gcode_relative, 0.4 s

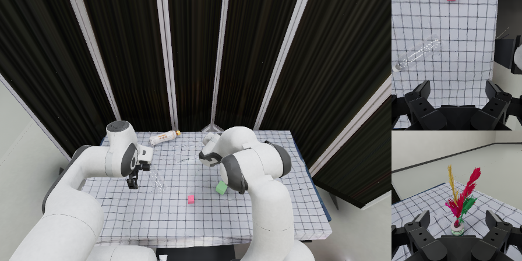R 438 -317 149, -51 -79 -33, -81 58 -12, 85. L 327 257 306, -3 1 -100, -100 -2 3, 85. Camera -79 9 1079, 67 -1 -74, 1 -100 2

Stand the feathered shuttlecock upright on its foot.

T1 G91 G1 X0.1 Y-0.8 Z0.4 A0.0 B0.0 C0.0 S85.0
